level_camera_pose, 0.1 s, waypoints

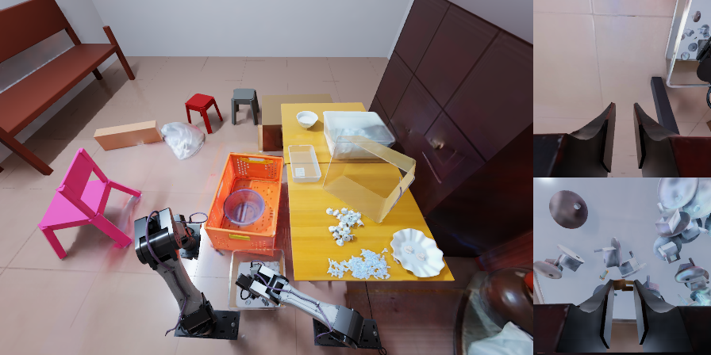R -77 1339 257, -1 93 38, 100 -1 5, 23. L -347 989 328, -1 99 14, 100 1 0, 21. Camera 1371, -1 78 63, 100 1 0
R481835314499593538600499505023 L413747332499599514600501500021

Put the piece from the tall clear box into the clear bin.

R471833316488591539599509508016 L413747332499599514600501500022
